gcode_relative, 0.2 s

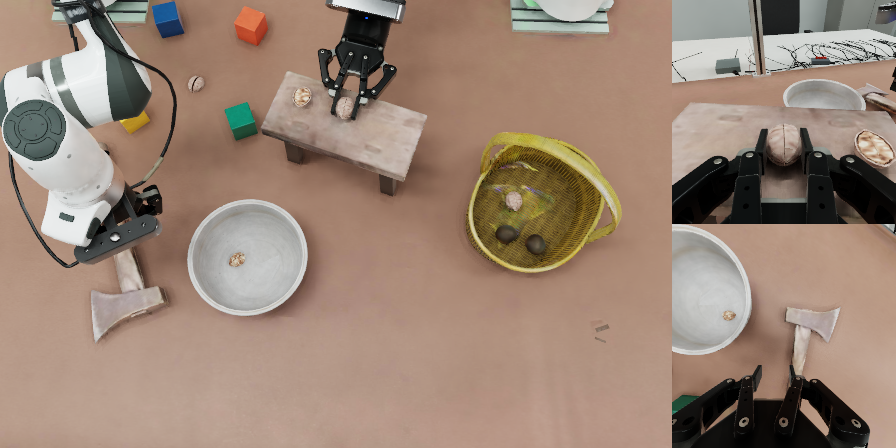R 591 -312 120, 2 -2 -100, 48 -88 3, 49. L 403 44 208, 93 -24 -29, -25 -97 0, 32. Camera 873 49 1033, -31 -2 -95, -3 100 -1

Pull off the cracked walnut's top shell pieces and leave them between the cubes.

T1 G91 G1 X-11.2 Y41.7 Z36.3 A-0.9 B-0.6 C1.8 S48.7
T2 G91 G1 X0.0 Y0.0 Z0.0 A0.0 B0.0 C0.0 S0.0
